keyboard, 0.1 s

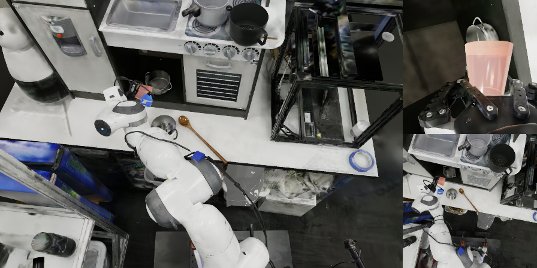R -282 1083 782, 18 50 85, -40 82 -40, 63. Camera 1296, 0 89 46, 100 0 0

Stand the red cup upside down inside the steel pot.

> d4 r2 w5 i3 e3 j6 x10
